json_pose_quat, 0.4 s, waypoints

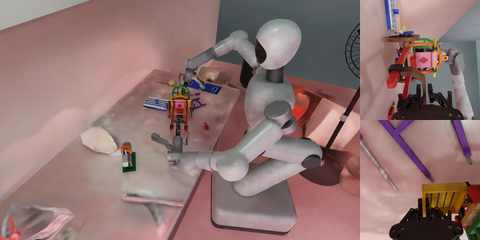R 486 -359 70, 26 -1 -97, -5 100 -2, 5. L 465 -3 126, 6 -100 3, 0 3 100, 14. Camera 349 975 1016, 8 -74 -66, -99 -11 0
{"right": {"position": [0.486, -0.359, 0.070], "rotation": [0.131, -0.027, 0.991, -0.006], "gripper": 0.005}, "left": {"position": [0.465, -0.003, 0.126], "rotation": [0.716, 0.698, 0.022, 0.020], "gripper": 0.014}}

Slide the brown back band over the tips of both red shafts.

{"right": {"rotation": [0.131, -0.028, 0.991, -0.006], "gripper": 0.000}, "left": {"position": [0.463, 0.034, 0.125], "rotation": [0.715, 0.698, 0.022, 0.019]}}
